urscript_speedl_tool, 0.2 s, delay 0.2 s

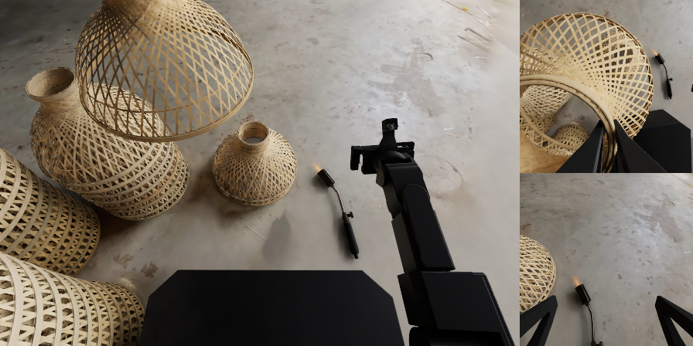R 314 519 380, 11 54 83, 99 -17 -3, 99. L -140 141 435, 5 97 24, 99 -1 -17, 10. Base. Camera 888, 0 87 50, 100 0 0

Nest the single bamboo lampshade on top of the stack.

speedl(in_tool([0.000, 0.000, 0.000, 0.00, 0.00, 0.00]), a=5) # right
rq_move(4) # right
speedl(in_tool([0.065, -0.212, 0.009, 0.08, 0.00, -0.15]), a=5) # left
rq_move(248) # left
set_base([0.000, 0.000, 0.00])
